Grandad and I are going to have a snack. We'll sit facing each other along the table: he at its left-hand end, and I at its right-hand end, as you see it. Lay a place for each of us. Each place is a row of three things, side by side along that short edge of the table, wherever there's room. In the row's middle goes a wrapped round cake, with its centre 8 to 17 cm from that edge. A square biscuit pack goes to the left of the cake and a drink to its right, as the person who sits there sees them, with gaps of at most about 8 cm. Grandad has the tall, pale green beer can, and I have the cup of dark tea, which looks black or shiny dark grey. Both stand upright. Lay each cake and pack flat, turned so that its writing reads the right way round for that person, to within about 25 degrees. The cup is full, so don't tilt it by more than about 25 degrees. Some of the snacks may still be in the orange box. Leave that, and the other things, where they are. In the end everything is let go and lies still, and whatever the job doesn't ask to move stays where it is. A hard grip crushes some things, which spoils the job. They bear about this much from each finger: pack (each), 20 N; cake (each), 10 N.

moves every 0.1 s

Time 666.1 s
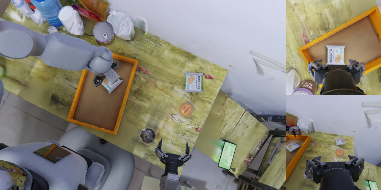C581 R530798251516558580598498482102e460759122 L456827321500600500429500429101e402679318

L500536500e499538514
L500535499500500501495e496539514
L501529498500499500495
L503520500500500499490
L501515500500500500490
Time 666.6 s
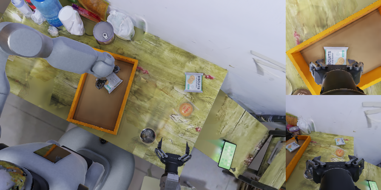C581 R530798251516558580598498482102e460759122 L456842321500600500429500429093e402693322

L501508501500500500490
L501503500500500500490e494508504
L501500501501500500490e492507504
L500500500500500500490
L500492499500500500490
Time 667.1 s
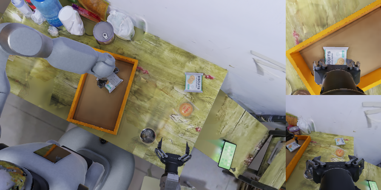C581 R530798251516558580598498482102e460759122 L456843321500600500429500429080e400695323

L500485499500500500490
L501471500500500500495
L501461500500500500495
L501461501500500499495
L500467499500500499505e486478498
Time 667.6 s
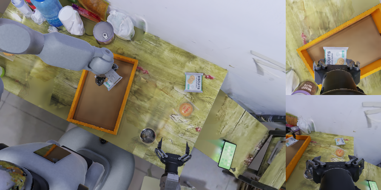C581 R530798251516558580598498482102e460759122 L456828321500600500430500429080e397685322

L499482498
L501493499
hold
hold
hold
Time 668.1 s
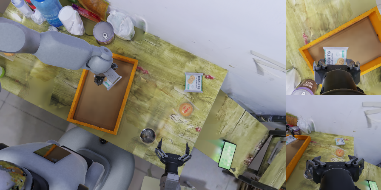C581 R530798251516558580598498482102e460759122 L456825321500600500429500429080e394682322

hold
L490500505500504500500
L479500511500507500500
L464500520500509501500
L456500524500512501500
L447500528500515501500
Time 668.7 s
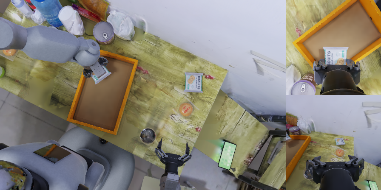C581 R530798251516558580598498482102e460759122 L441825329500600500418500443080e385678323

L443499529500516500500e456492503
L441499531500516500500e453495503
L442500529500515500500
L443500530500516501500
L443500531500516500500
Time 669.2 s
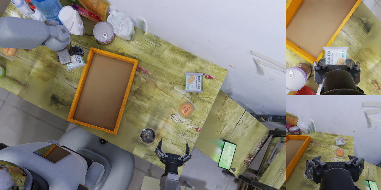C581 R530798251516558580598498482102e460759122 L412825345500600500404500471080e365675323

L443500533500515500500e460500496
L442499533500515500500e459503495
L443499534500516500500
L443499535501515500500
L442499535501515500500
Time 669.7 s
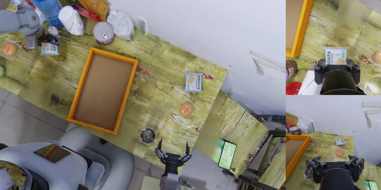C581 R530798251516558580598498482102e460759122 L383825361500600500400500502080e347676320

L442499534500515500500
L442499535500515500500e470512494
L441498536501515500500e475513495
L441501535501515500500
L442503534501515500500
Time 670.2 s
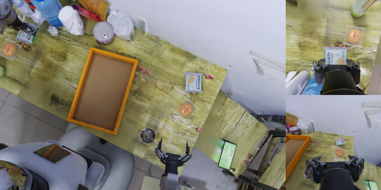C581 R530798251516558580598498482102e460759122 L354825377501600500406501533080e335683318

L451516528500511500500e507519509
L460527524500508501500e521523516
L474534516501506502500
L485536510501502501500
L496528504e519521511
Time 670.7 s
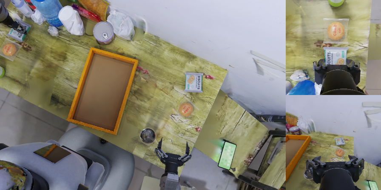C581 R530798251516558580598498482102e460759122 L340841384501600499410501543080e339695323

L500518504e519512509
L499506504501501501522
L498502501500501501522
L499500500500500501516
L500500500500500500505
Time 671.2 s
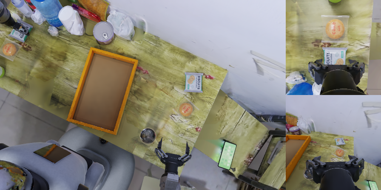C581 R530798251516558580598498482102e460759122 L340844385500600500410500544101e344698325

hold
Le506498502
Le506498502
hold
hold
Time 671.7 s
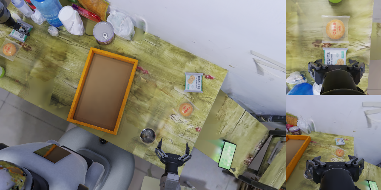C581 R530798251516558580598498482102e461760123 L340844385500600500410500544101e345697326

hold
hold
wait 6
R505503511496499501500 L501488500
R509507521493499501500 L501477500
R516509539489497501500 L500464500
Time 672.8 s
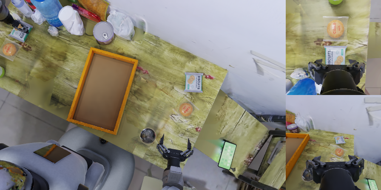C581 R533799256515562577598499482102e475759126 L341837386500600500410500544101e345692325

R519514548485497502500e678414507 L497459497e503464492
R522528554477495502500e700389550 L498464498e508469494
R525535560473494502500e688368606 L500473498
R534535564471495501500e658302681 L499488496
R549534560469497498500e602312705 L499497496
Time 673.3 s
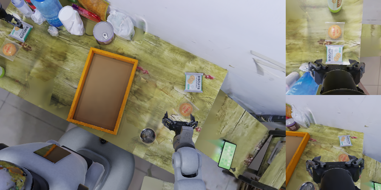C581 R538807280502579561599505490102e539719152 L340823386501600500410500544101e346681322

R557537567467499496500e553352717 L499501496e516498504
R553537583468498496500e515404719 L499501498e519498504
R539532594474496498500e487454697 L498501498
R528528589479495499500e470493662 L497502497
R522520560487497498500e469511601
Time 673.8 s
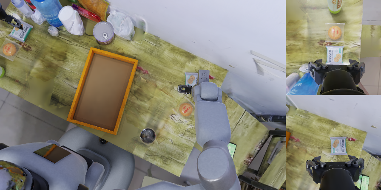C581 R554821310500597523600502494102e546686224 L340823385500600500410500544101e350680323

R522514532491500498500 Le517499504
R514508512495500499500 Le517499504
R507503506
R502501500
hold
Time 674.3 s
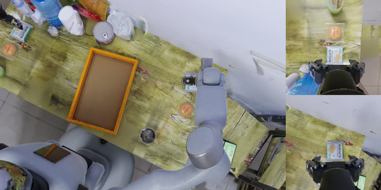C581 R559823315501598517600500494102e541689237 L340823385500600500410500544101e353680323

hold
hold
hold
hold
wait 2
R501509501
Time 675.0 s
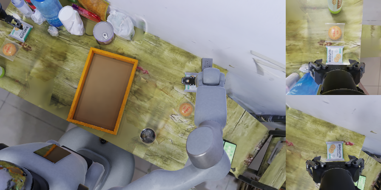C581 R559824315501598517600500494102e541690238 L340823385500600500410500544101e353680324

R501517502
R500530503e491515521
R500536506e487520526
R502536503499499499495
R502531503499500499495
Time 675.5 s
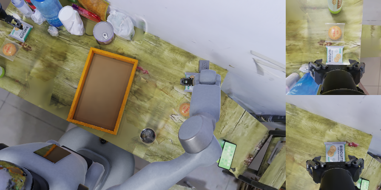C581 R559839317501599517600500494100e538698246 L340823385500600500410500544101e353680324

R501522504500500500490
R500515505500500500490
R501507503500500500490e491502512
R499501502500500500490e490496512
R502499500500500499490
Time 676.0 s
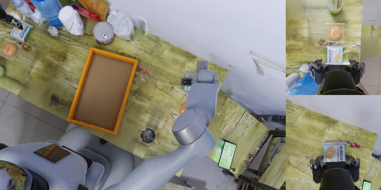C581 R559845318501599517600500494085e535702250 L340823385500600500410500544101e353680324

R502498501501500500490
R500489500500500500490
R500479500500500500490e494478503
R501467502501500500492e493470502
R501463501500499499495
